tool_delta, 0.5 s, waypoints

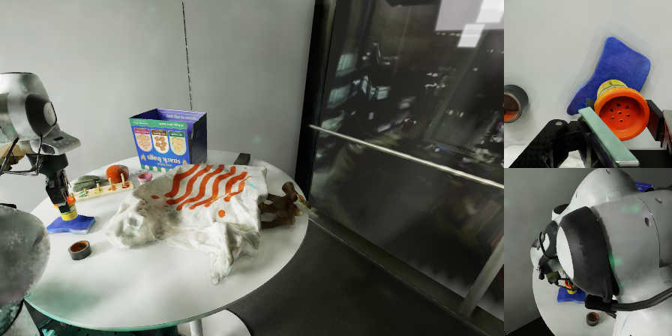R -518 417 585, 0 100 0, -50 0 87, 51. Camera 497, 1 44 90, 100 -2 0

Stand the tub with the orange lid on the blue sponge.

R498503514500500499459
